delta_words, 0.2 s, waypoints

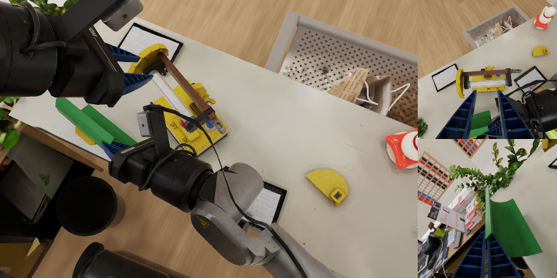R -200 597 165, -83 35 44, 55 66 51, 3. L -102 407 229, 53 76 37, 56 0 -83, 33. Camera 758, 0 96 29, 100 0 0

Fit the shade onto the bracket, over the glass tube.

R right 69 up 75 near 28 tipnear 33 cw 9 tipleft 17 close 3 L left 4 down 4 near 6 tipnear 10 ccw 15 close 11
